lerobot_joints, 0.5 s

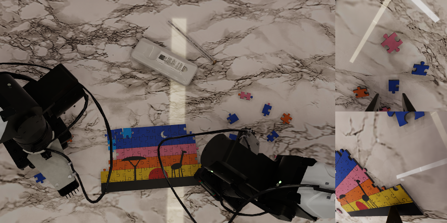R joints 65 95 42 -8 -2 100, 153 -83 17, 19 44 -88, -54 -70 -47, 0. L joints -45 98 58 -52 1 99, 194 208 32, -2 2 -100, -59 81 3, 28. Camera -2 -4 859, 32 -1 -95, 2 -100 2
{"right_j1.pos": 64.6, "right_j2.pos": 94.5, "right_j3.pos": 41.7, "right_j4.pos": -8.5, "right_j5.pos": -1.6, "right_j6.pos": 100.1, "right_grip.pos": 0, "left_j1.pos": -45.1, "left_j2.pos": 97.9, "left_j3.pos": 58.0, "left_j4.pos": -52.3, "left_j5.pos": 0.7, "left_j6.pos": 99.4, "left_grip.pos": 30}

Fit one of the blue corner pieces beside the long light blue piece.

{"right_j1.pos": 64.0, "right_j2.pos": 95.1, "right_j3.pos": 41.9, "right_j4.pos": -10.3, "right_j5.pos": -0.1, "right_j6.pos": 100.4, "right_grip.pos": 0, "left_j1.pos": -45.1, "left_j2.pos": 99.5, "left_j3.pos": 57.8, "left_j4.pos": -52.4, "left_j5.pos": 0.3, "left_j6.pos": 100.6, "left_grip.pos": 29}
